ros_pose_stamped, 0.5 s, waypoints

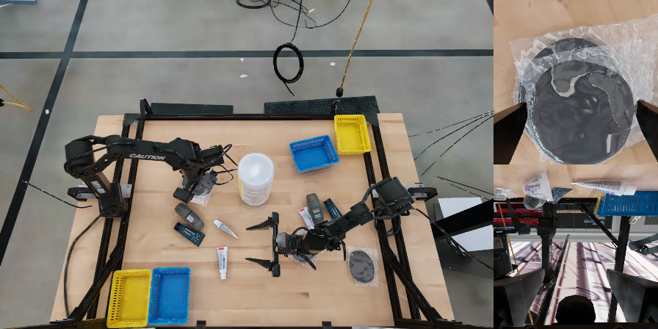R -139 9 121, 2 100 -1, -100 2 -1, 80. L 82 191 27, 0 0 -100, -90 45 0, 80. Camera -280 15 1011, 41 0 -91, -1 -100 0
right_pose: {position: {x: -0.1385, y: 0.0090, z: 0.1206}, orientation: {x: -0.499, y: 0.508, z: 0.489, w: 0.504}}
right_gripper: {position: 0.0798}
left_pose: {position: {x: 0.0819, y: 0.1906, z: 0.0269}, orientation: {x: 0.526, y: -0.850, z: -0.002, w: 0.001}}
left_gripper: {position: 0.0795}

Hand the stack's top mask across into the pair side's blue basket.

right_pose: {position: {x: -0.1390, y: 0.0089, z: 0.1206}, orientation: {x: -0.496, y: 0.509, z: 0.488, w: 0.506}}
left_pose: {position: {x: 0.0822, y: 0.1903, z: 0.0254}, orientation: {x: 0.529, y: -0.849, z: -0.005, w: -0.001}}
left_gripper: {position: 0.0241}
